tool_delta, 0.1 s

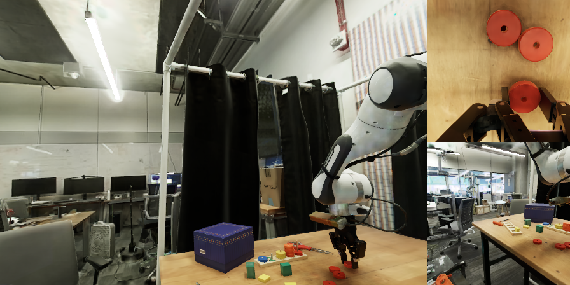R 467 346 798, -1 100 -1, -25 1 97, 36. Camera 369, 1 -14 99, 100 5 0

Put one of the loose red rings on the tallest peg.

R511510434499500500464
